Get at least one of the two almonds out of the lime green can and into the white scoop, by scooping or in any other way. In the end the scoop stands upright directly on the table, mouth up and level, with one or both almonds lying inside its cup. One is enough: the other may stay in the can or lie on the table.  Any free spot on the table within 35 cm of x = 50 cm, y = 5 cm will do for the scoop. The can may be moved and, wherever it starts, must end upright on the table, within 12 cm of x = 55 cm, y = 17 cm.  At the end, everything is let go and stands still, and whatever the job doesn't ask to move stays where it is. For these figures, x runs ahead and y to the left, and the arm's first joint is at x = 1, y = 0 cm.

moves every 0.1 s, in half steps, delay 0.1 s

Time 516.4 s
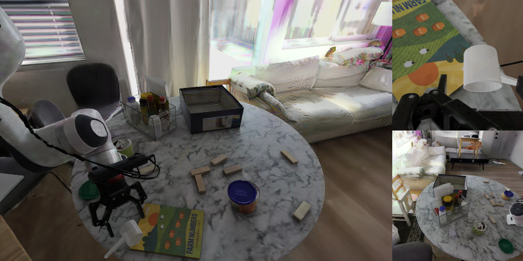C535 R456634317540571442427486433073e391485312

R502504499502500501460
R502504499502500501460
R501504498502500501460
R501504498502500501460
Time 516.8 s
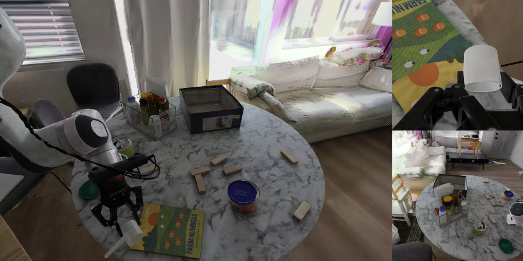C535 R457634317540571442427486433045e391485312

R498504499502500501460
R498504501501500502460
R496504501
R496502501
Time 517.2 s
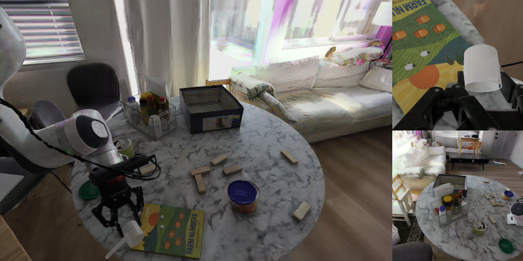C535 R457634317540571442427486433045e391484311

R496502501
R496502501
R495476503506498508490
R494448505513498514490
R491426522521496527490
R483408537528494538490
R472416559534492541490
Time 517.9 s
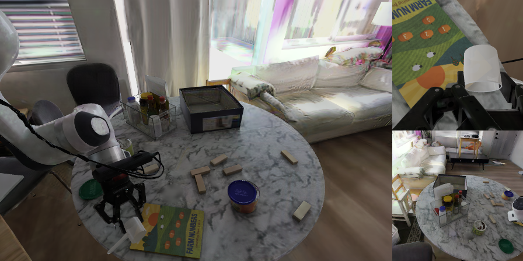C535 R459628322532580450430485431045e388481305

R465436575535490544490
R465460556526492533490
R465480563525492535490
R468490574527490537490
